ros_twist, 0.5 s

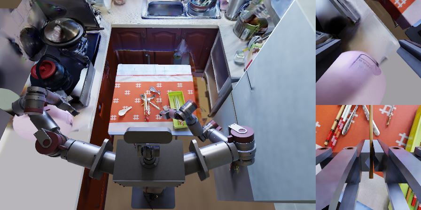R 369 -68 88, 48 26 -84, 47 -88 -1, 4. L 299 484 275, 27 2 -96, -66 -72 -20, 82. Camera -200 -30 1222, 49 0 -87, 1 -100 1

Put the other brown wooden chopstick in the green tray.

right_twist: {linear: {x: -0.038, y: -0.199, z: -0.018}, angular: {x: -0.01, y: 0.03, z: -0.64}}
right_gripper: {position: 0.000}
left_twist: {linear: {x: 0.000, y: 0.000, z: 0.000}, angular: {x: 0.00, y: 0.00, z: 0.00}}
left_gripper: {position: 0.082}
